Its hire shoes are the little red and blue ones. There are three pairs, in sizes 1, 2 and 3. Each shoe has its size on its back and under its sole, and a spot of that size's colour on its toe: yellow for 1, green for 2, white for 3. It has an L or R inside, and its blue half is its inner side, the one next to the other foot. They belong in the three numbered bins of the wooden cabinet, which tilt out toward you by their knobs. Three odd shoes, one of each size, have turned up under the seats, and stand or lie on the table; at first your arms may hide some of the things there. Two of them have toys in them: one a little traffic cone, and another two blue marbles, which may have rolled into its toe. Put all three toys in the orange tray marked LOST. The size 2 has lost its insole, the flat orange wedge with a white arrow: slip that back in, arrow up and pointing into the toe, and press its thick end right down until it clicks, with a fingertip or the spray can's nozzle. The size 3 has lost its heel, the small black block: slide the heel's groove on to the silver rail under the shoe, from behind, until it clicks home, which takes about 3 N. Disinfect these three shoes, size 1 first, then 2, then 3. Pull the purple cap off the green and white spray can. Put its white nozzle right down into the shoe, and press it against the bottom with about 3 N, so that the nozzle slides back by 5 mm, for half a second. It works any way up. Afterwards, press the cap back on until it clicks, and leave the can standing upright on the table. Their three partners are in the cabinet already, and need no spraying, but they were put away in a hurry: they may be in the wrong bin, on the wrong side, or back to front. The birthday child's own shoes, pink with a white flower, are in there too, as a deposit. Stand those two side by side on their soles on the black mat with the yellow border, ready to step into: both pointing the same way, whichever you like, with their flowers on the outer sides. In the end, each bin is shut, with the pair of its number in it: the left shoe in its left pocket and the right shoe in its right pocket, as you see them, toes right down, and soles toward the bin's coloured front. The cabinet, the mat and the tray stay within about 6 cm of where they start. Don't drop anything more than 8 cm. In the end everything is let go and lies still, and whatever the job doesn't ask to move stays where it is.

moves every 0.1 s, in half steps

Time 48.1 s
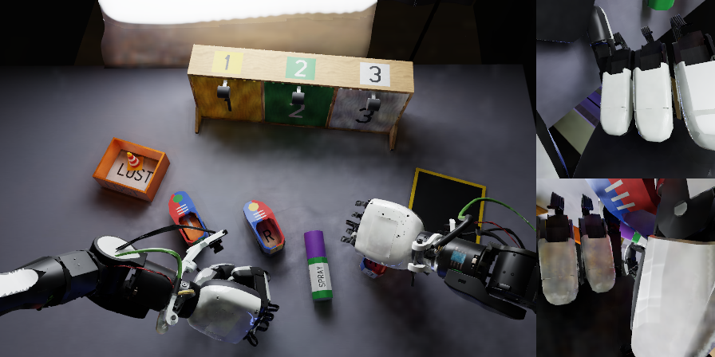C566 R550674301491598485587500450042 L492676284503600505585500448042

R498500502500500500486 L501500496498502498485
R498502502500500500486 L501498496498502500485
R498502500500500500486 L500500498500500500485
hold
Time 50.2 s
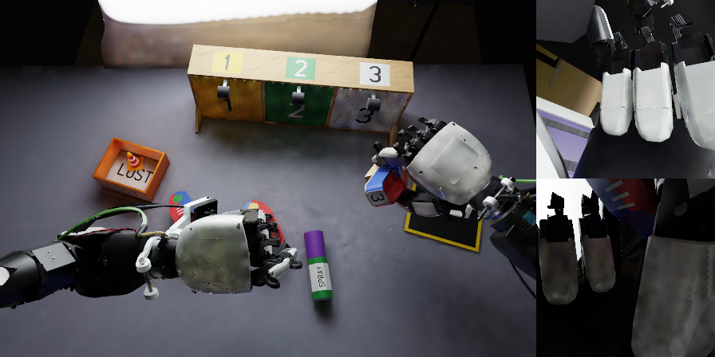C566 R546645320423564500547557433042 L503642289557576469578438492042

R489462543507508539490 L526448520480486469490
R489462541507508539490 L528448519480486469490
R488460537509506539490 L528450519480486469490
R486458533509506539490 L530450519478488467490
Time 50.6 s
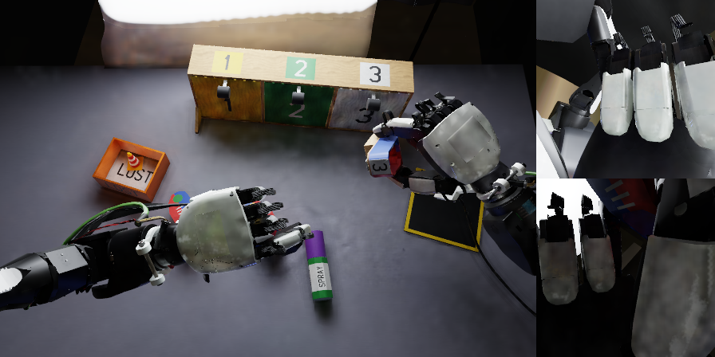C566 R544638328409541507526569433042 L508633292574558466564424510042

R484456525510504541490 L530450521478488467490
R481454516510502541490 L530452521480488467490
R479458494509498539490 L530454521480488467490
R480462477505496540490 L530454521480488467490
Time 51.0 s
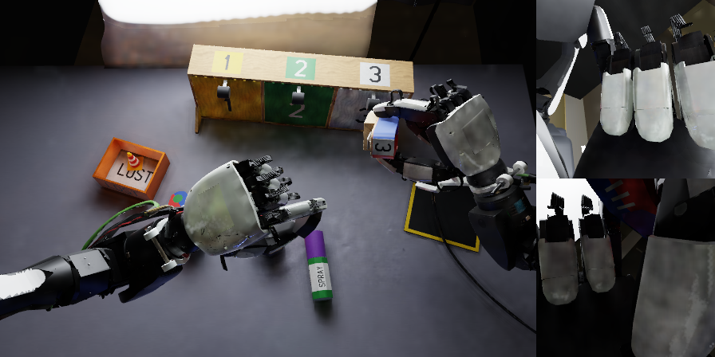C566 R541629330402515509506577436042 L513624296587535466545415527042

R488478480502496524490 L533454524480488467490
R496490491502498510490 L533456524480490467490
R500496498 L533460526478490467490
R502494500 L534462528478488467490
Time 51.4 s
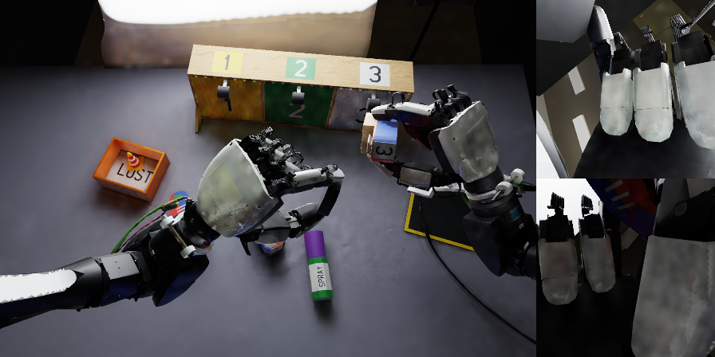C566 R539628328401508508501577436042 L519617302595511470524413543042

R502494500 L532470533479488471490
R504494499 L530478529482490477490
R504496499 L523484526487492482490
L511490518494494489490
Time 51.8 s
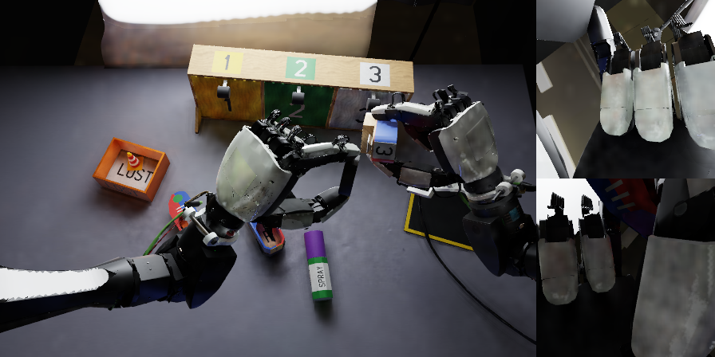C566 R539628328401507508501577436042 L524614306597494475509417554042

L508496519495494493490
L508498519493494493490
L508498521493492493490
L509498517493494493490
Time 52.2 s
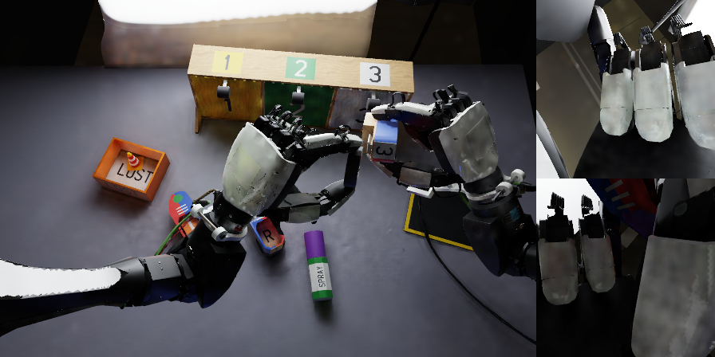C566 R539628328401507508501577436042 L526614309597489478504419559042

L507498517493494493490
L505498517493494495490
L505498517495494495490
L504498511
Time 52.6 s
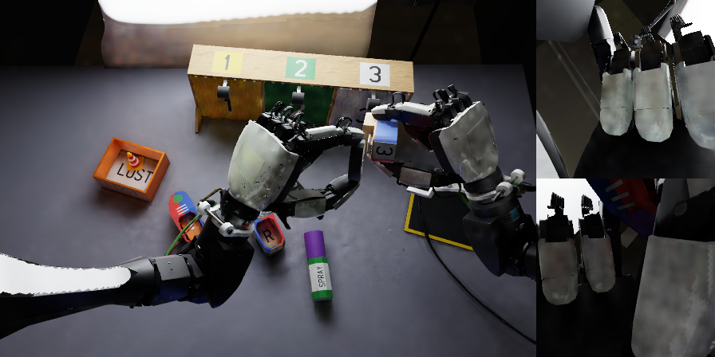C566 R539628328401507508501577436042 L527615311597484482499423563042

L501498506
L499494504
L497494507
L499496504
L499496504
L499496504
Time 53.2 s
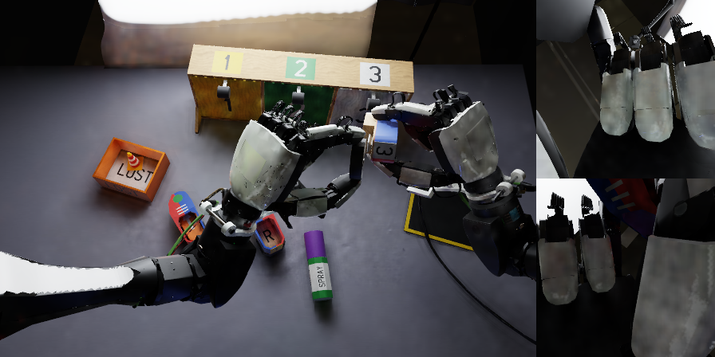C566 R539628328401507508501577436042 L527615311597484482499422563042

L498496502
hold
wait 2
L507502505
L514506510498500502490
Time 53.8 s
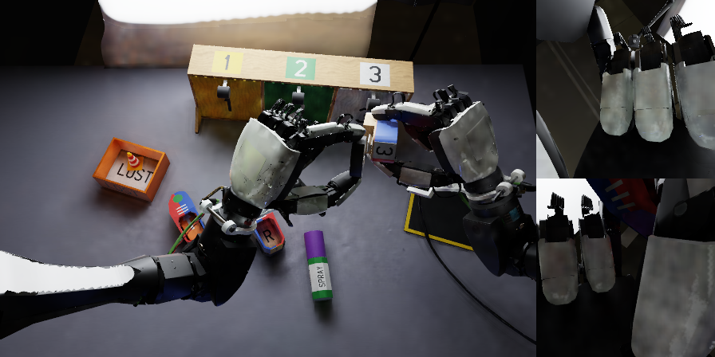C566 R539628328401507508501577436042 L528614312597484483498422563042

L515512516
L515516518
L509512517
L509506515
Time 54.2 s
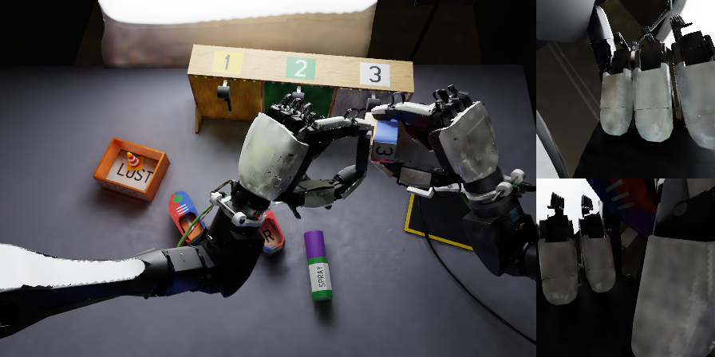C566 R539628328401507508501577436042 L530617315597485483499422563042

L505510505
L502518498
L500510500
L502498510
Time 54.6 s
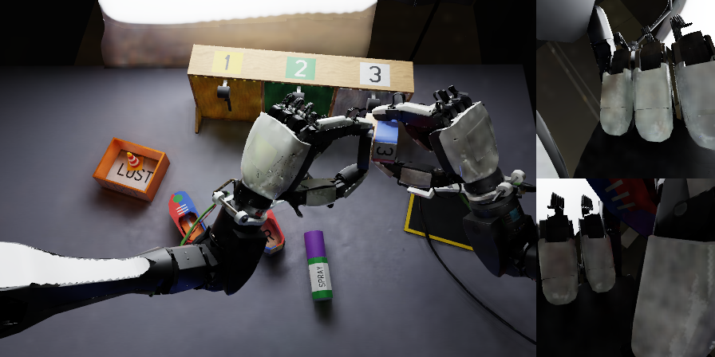C566 R540628328401507508500577436042 L530617316597484483498422562042

L501502508
L500512502
L500516500
L503510504
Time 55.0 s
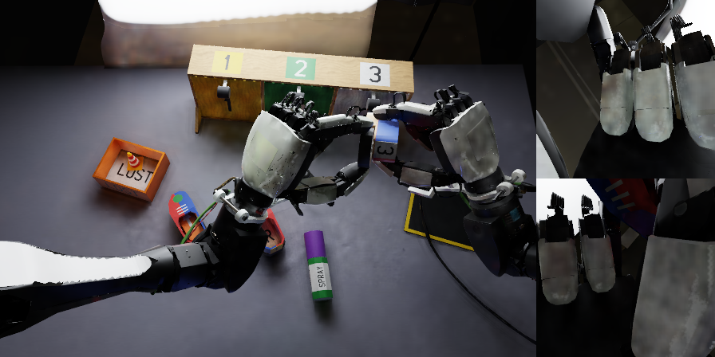C566 R540628328401507508500577436042 L531617316597483483498422562042

L504506509
L503506508
L501510506
R498498498 L501510506
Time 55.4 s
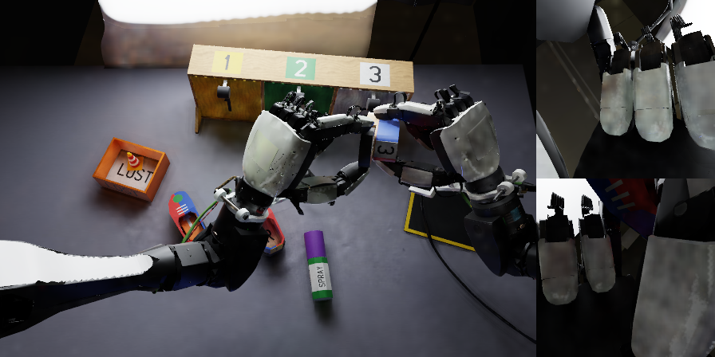C566 R540628328401508509501577436042 L531617317597483482498422562042

R498498498 L501510506
R498496498 L501510504
L499510504
L499508504
L499506504
L499504504
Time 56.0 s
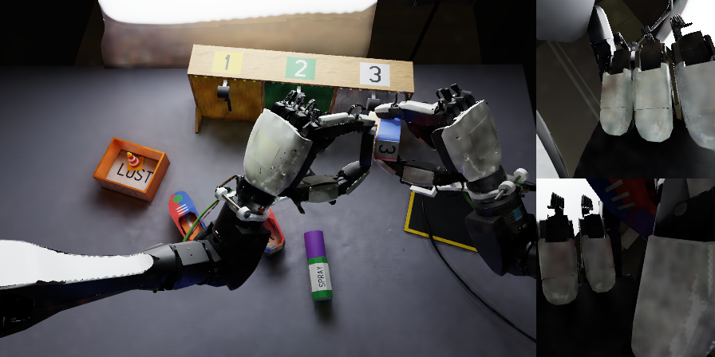C566 R541628328401508509501577436042 L531617317597483482498422562042

L499504504
L498504502
L498504502
L498504502
L495500497
L491496494
L490494490500498502490
L492496491
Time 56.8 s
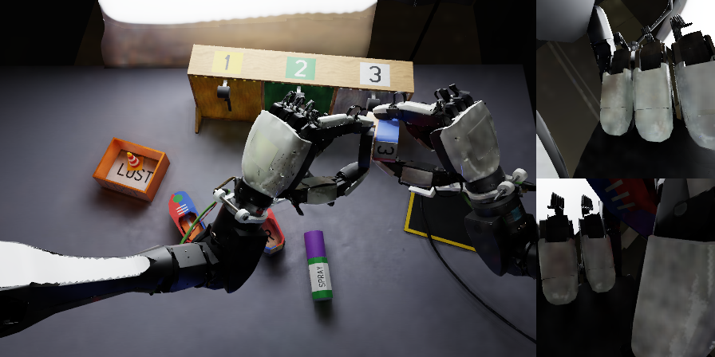C566 R540628328401508508501577436042 L531617316597484483498422562042

R502502502 L492496489
R505502503 L492494487
R505502505 L491492483
R505504505 L496492487
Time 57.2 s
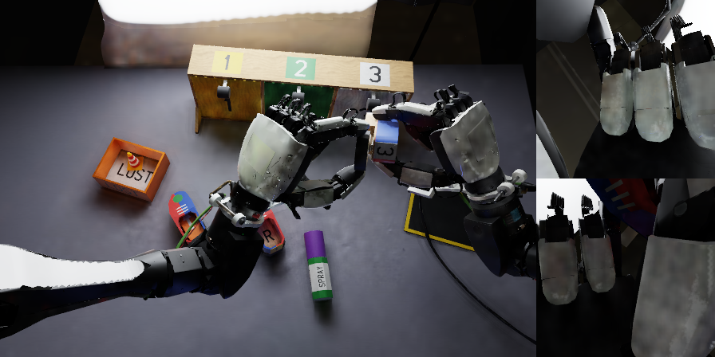C566 R539627327400506507500578437042 L529617316598486485499423563042

R505506505 L498490488
R505508507499504496490 L504484487503506495490
R505508505 L503484485503506495490
R503506504 L503484485503504495490
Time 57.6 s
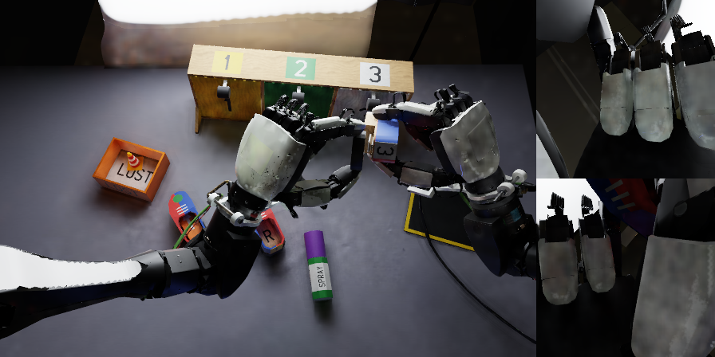C566 R539627327400507507501578437042 L528618316598487486499423564042

R502504502 L503484485505504493490
L504488489503504495490
L501492496
L502496498
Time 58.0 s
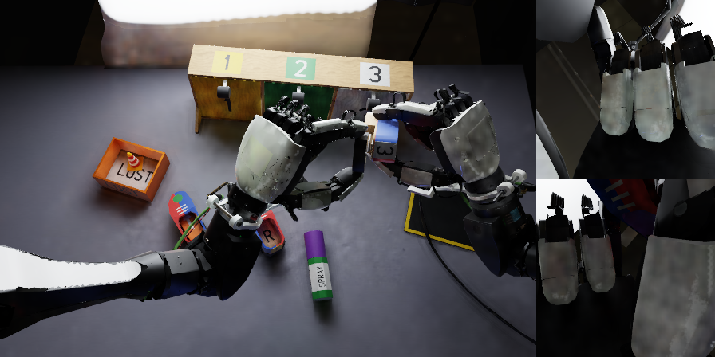C566 R540627328401507508501577437042 L529617315598486484499422563042

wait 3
L502502502500502498490
L505506505
L508504509
L512498508502500500490
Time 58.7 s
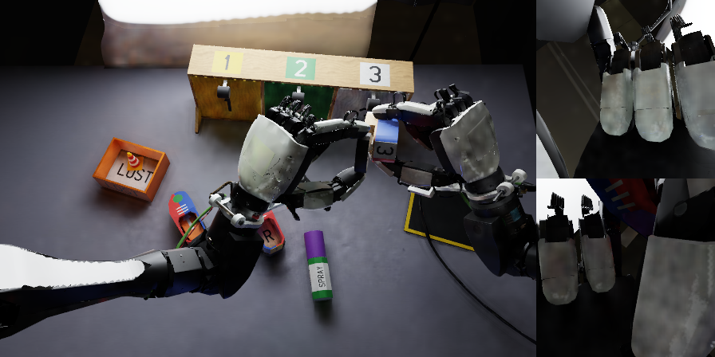C566 R540627328401507508501578437042 L530617315597485483499422563042

L507498505
L503496504
hold
hold
L503502504
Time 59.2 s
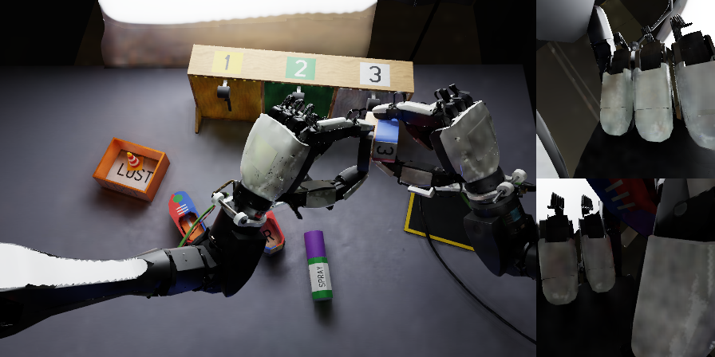C566 R540627328401507508500577437042 L530617315597485483499422563042

L503504506
L503508508
L503510506
L503510508
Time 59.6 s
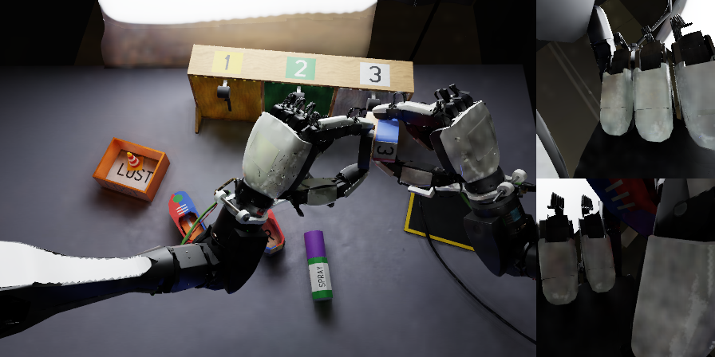C566 R540628328401507508500577437042 L531618316597485483499422563042

L504510509
L503506506
L502504502
hold
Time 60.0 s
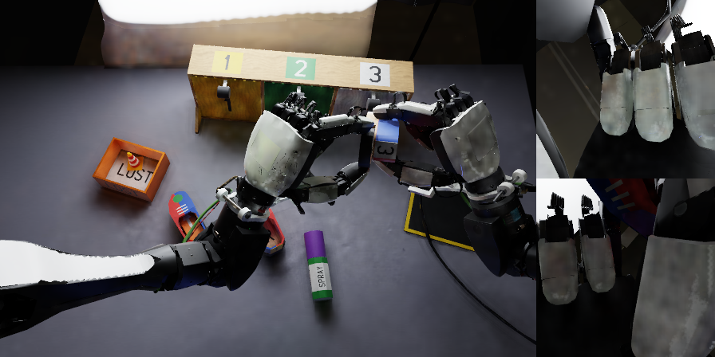C566 R540628328401507508500577437042 L531619317597485483499422563042

hold
L504510511
L508516519
L505514515
L504514511
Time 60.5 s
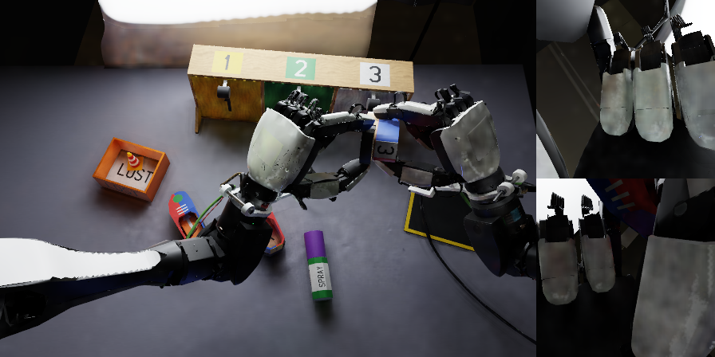C566 R540628328401507509500577437042 L532621320597485483499422562042

L504514509
L504516511
L501512508
R495500495 L502514510
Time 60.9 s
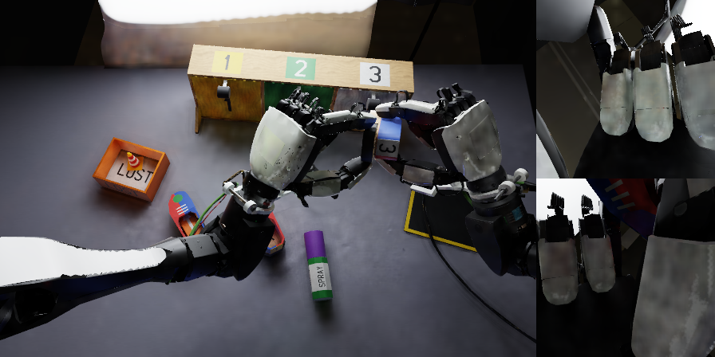C566 R541628329401508510500577437042 L533621320597483481498421561042

R495498495 L502518512
R495498495 L504522513
R495496495 L502520512
R493496493 L500516510497498505490
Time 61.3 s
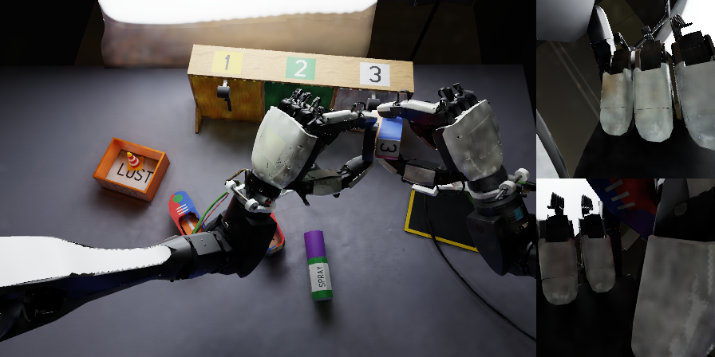C566 R542629329401509511500577437042 L534622321596482480497421561042

R493496493 L499516508497498507490
R493496493 L499516508497498507490
R493496495 L499516508495496507490
R493498495 L500516510495496507490
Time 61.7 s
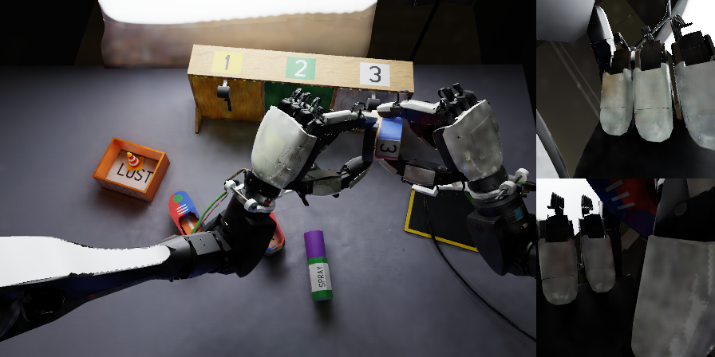C566 R542628329401509510500577437042 L534622321596482480498421561042

R493498495 L500516510495496507490
R495498497 L500516510497496507490
R495498497 L500516510497496505490
R495498497 L495504505497496507490
R495498497 L489494498497494507490
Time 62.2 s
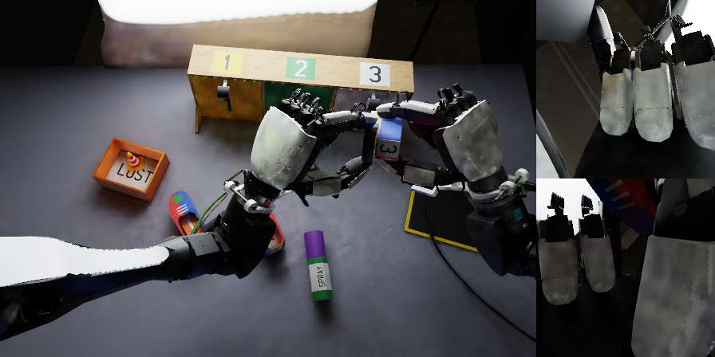C566 R541628329401508510500577437042 L533622321596482480498421561042

R496498499 L488486492497496505490
L490484488
R505506507 L495490493
R510508508499504496490 L497494496
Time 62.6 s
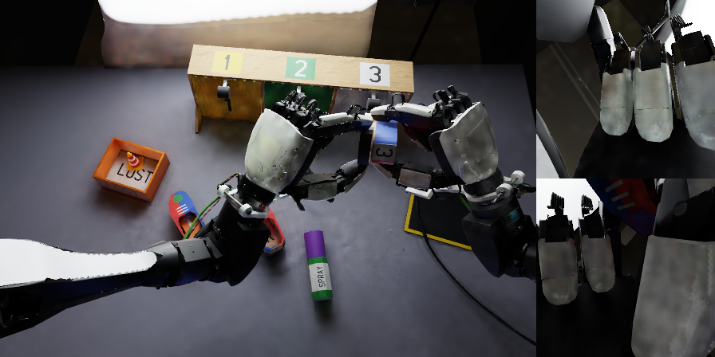C566 R539627327400506506500578437042 L531620319597486483500422563042

R512508510499506494490 L498496500
R512506510499504496490 L500496500
R510504508
R507504505 L500496500
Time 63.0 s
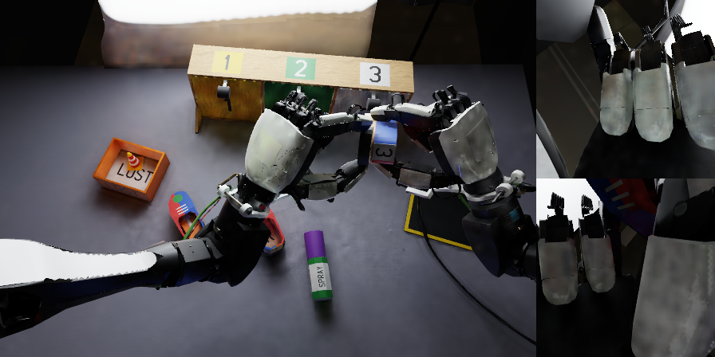C566 R539627327400506506501578437042 L531621319598486483500422563042

R505502505 L500496500
R505500505 L500496500
R505500503
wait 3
L500498500502500500521
L500498500502500500521
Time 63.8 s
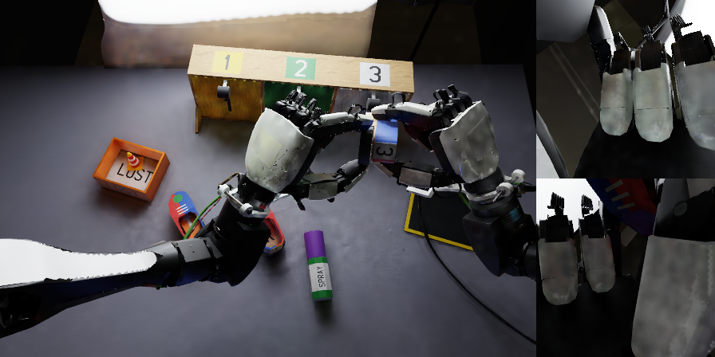C566 R539627327400506507501578437042 L532620319597486483500422563042

L500498500500500500515
R497498496 L498506502498498502510
R497496496 L500508502498498502507
R498496498 L500506500498500502505
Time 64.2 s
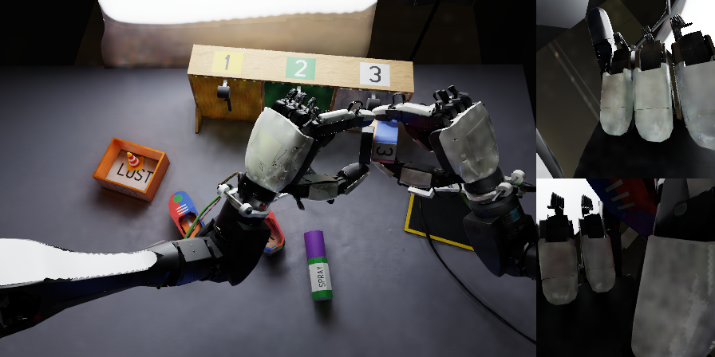C566 R540628328401508508501577436042 L532619319597485483499422562053

R498498498 L500504500498500500505
hold
L469506499
L441508499
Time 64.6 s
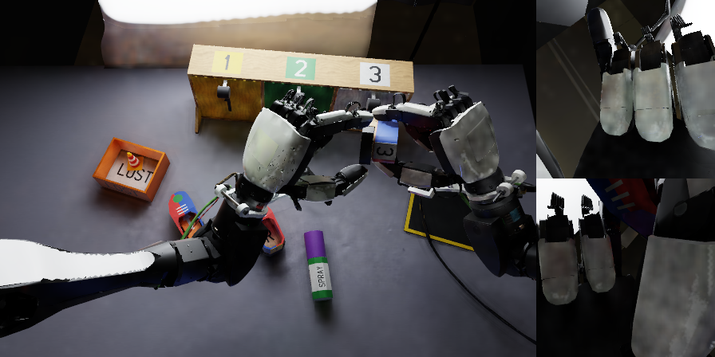C566 R540628328401507508501577437042 L529619318597484482499422563054

L448508503
R506510489499494484490 L456504506492500510500
R512520477501488469490 L462500501482504513500
R520524476501488463490 L459500499475504519500
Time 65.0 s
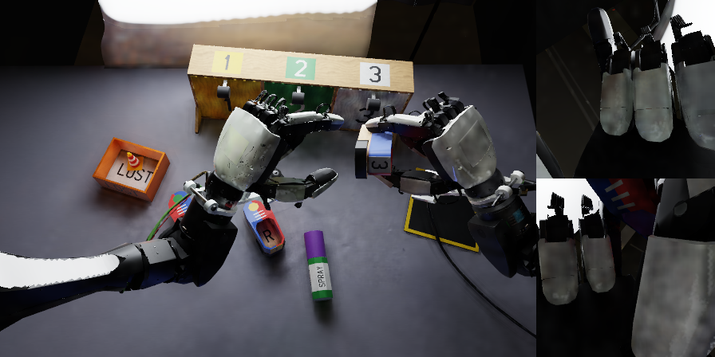C566 R539631324402520500515577438042 L520621319598489482505428569054

R525520481503488463490 L460496501469502522500
R521524480503488463490 L465498496465502523500
R518526478503488463490 L466502492465502521500
R518528476501488463490 L464506490465500521500
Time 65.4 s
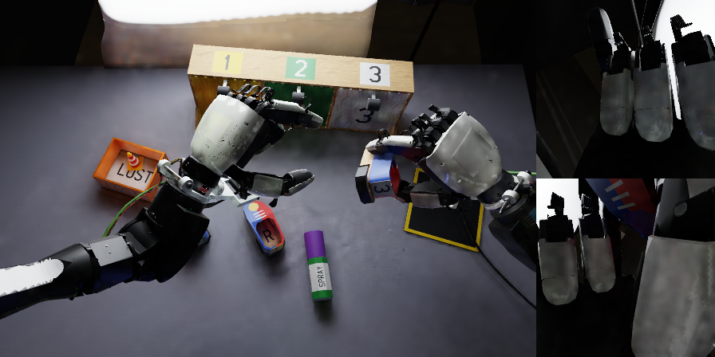C566 R542637318411544491541571443042 L514622318598499482515447583054

R518528476501488463490 L464508490465500523500
R518528478503488463490 L463508488463500519500
R516528479504488465490 L465508488462500517500
R516530479504488465490 L463510488462500517500
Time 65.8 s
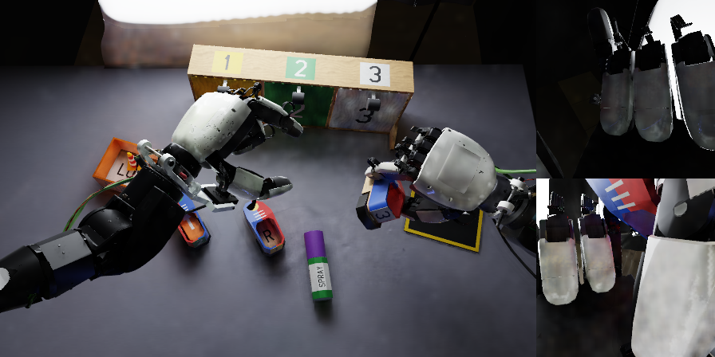C566 R544644313427566483564558450042 L507624316598507481520472594054

R514532477504488465490 L462510491462500515500
R514534479504488465490 L461512489462504513500
R512534477506488464490 L463512486462506513500
R511536480506488466490 L463516486464510515500
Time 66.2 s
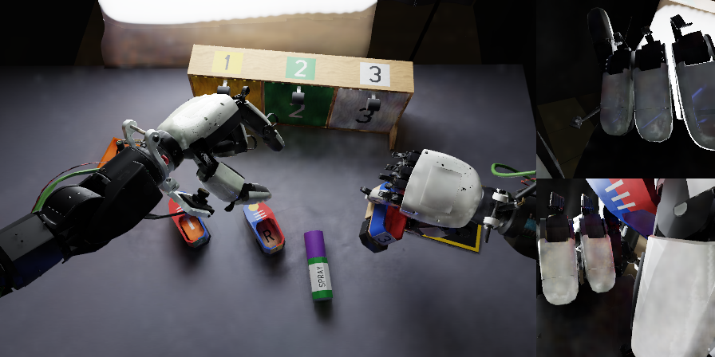C566 R546652308448583479582541460042 L501627313596511475525499597054

R509536480506488466490 L469514483464514513500
R504540479506488466490 L465518486466518514500
R498542480506486466490 L461518487466518512500
R496544480506486466490 L467512486460516505500
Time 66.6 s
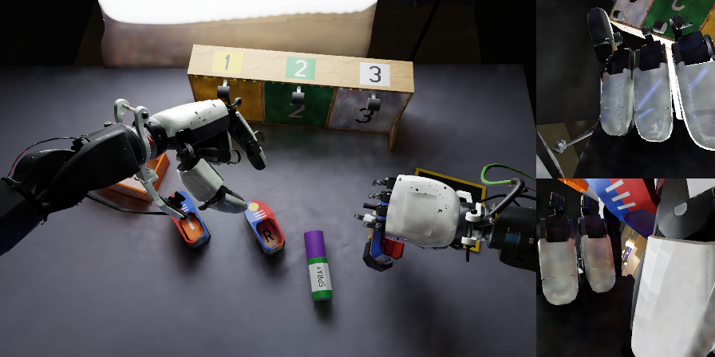C566 R548660304472594479593521471042 L494630310591512461535524590054

R497546486510488466490 L465514488463518507500
R496548489510488468490 L465518488463518507500
R492548489509488472490 L467520486463518507500
R491530494505492483490 L478514492476510504500
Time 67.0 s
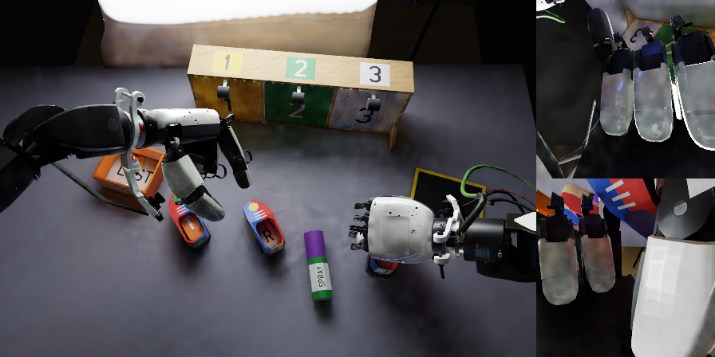C566 R549669302495599484598502479042 L488633306586505448544546577054

R493526497501498494490 L483512495480510502500
R498526500500500498490 L482512491480512502500
R504532499 L480514491478512504500
R506524499 L487508496486508503500
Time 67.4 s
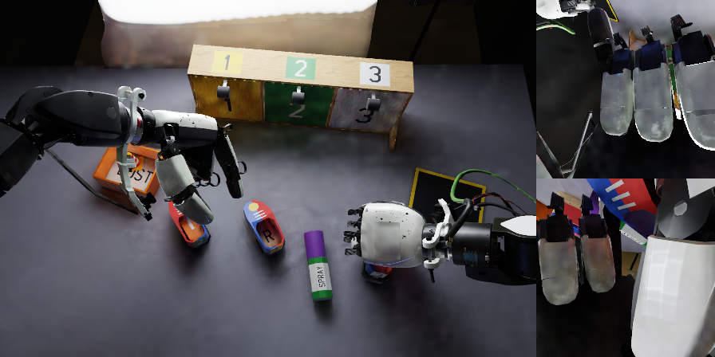C566 R548673302496599484598501480042 L485635305581500442549555568054

R504512499499500496524 L489508496488506500500
R500504500500500498524 L489508494488506500500
R500504500500500498517 L487510494486508503500
R500504500500500500511 L489508494486508503500
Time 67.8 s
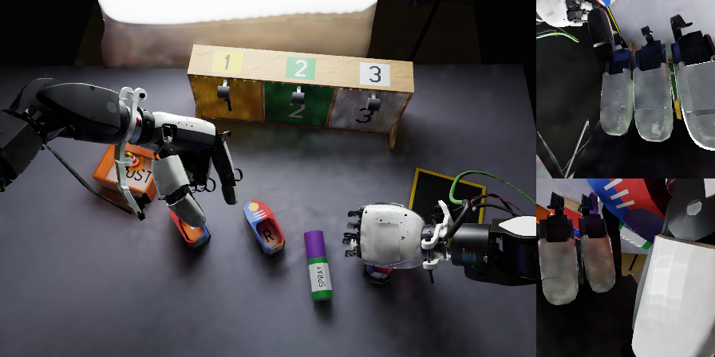C566 R549674302497599484598500480054 L482636303578495438551561560054

R500502500500500500507 L489508494486508503500
R502502500500500498506 L491508496490506502500
R500502500500500500505 L494504499
hold
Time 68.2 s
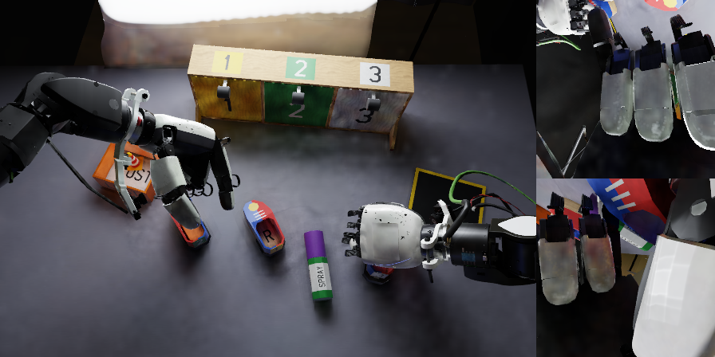C566 R548674302497599484598500480056 L481637303576493436553564555054

hold
hold
hold
R502466502502502502500
R500432502505502503500
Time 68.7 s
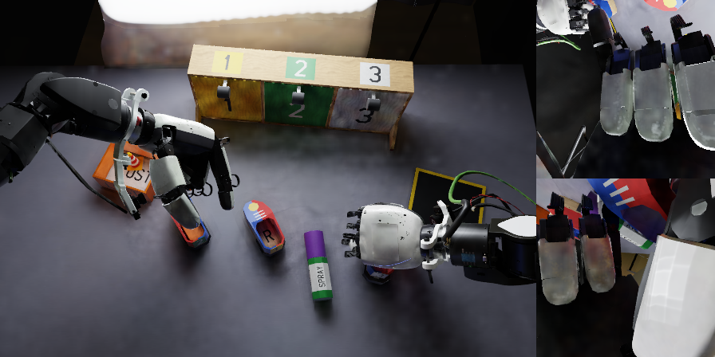C566 R548674301497599483598499480056 L481637303576493436553564555054

R493420497520498509500
R491428494532494510500
R480452471532488506496
R466464459529486505500
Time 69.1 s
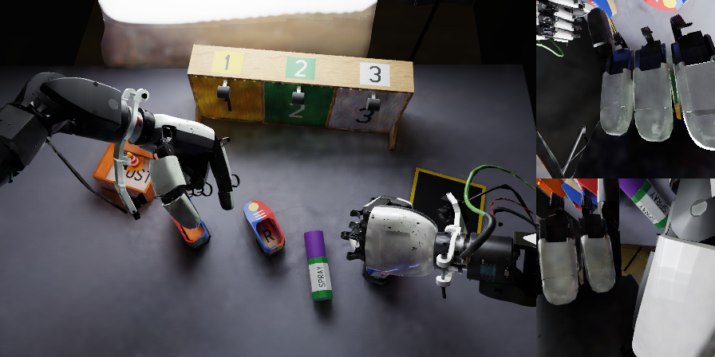C566 R545660301492600503599509486056 L481637303576493436553565555054

R455480451523486506500
R455494453519486505500
R460502459514488501500
R472504469506492501500
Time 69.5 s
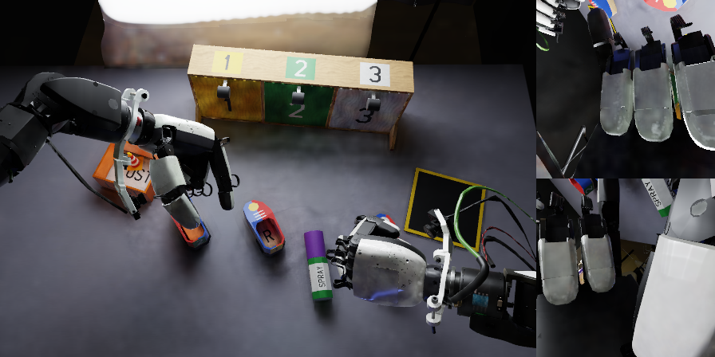C566 R538657295488597520599513497056 L481637303576493436553565555054

R475506472504494501500
R478504480506496501500
R478506478506494499500
R478506480504494499500
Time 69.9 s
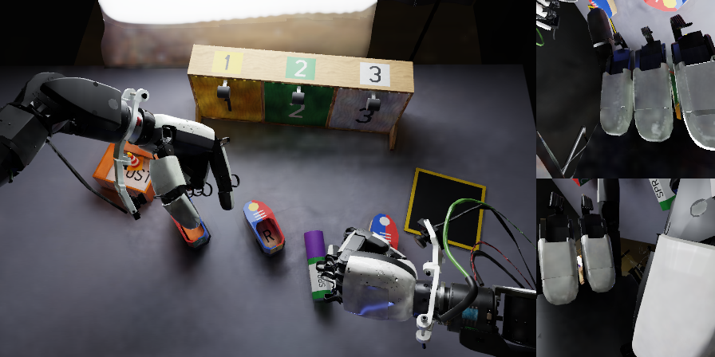C566 R534657292488596525599512500056 L481637303576493436553565555054

R483506483504496501500
R485504486504498501500
R485506484504496499500
R483504485
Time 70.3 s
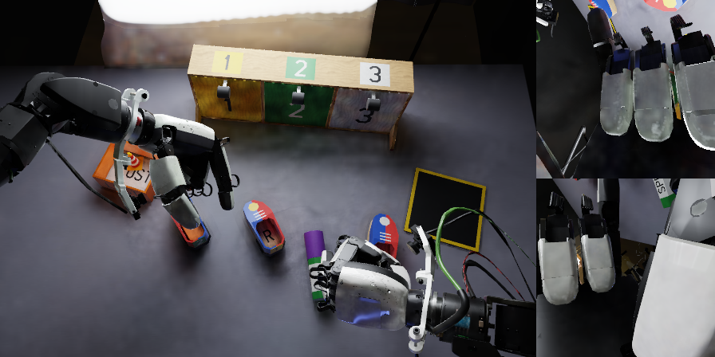C566 R532658290488595529599512503056 L481637303576493436553565555054

R488504488
R493500493
R497500496
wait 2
R481512485512496498500
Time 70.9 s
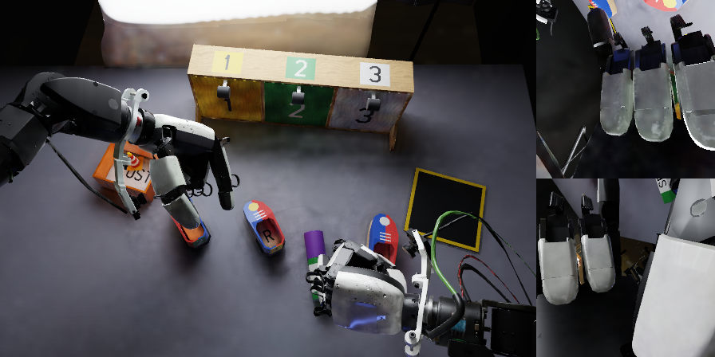C566 R530658290488594531599511504056 L481637303576493436553565555054

R462526472523492494500
R453550454518490489500
R453556454512490490500
R465544466507492493500
